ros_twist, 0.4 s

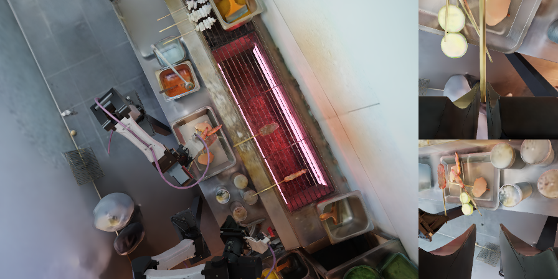R 192 -249 355, 54 43 -72, 1 -87 -50, 27. L 109 15 195, 36 -5 -93, 32 -93 17, 6. Camera 221 12 1364, 2 4 -100, 91 -42 0

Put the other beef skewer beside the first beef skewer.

right_twist: {linear: {x: -0.017, y: 0.091, z: -0.087}, angular: {x: -0.12, y: 0.04, z: 0.12}}
right_gripper: {position: 0.027}
left_twist: {linear: {x: 0.137, y: 0.037, z: 0.206}, angular: {x: 0.02, y: -0.16, z: -0.26}}
left_gripper: {position: 0.000}
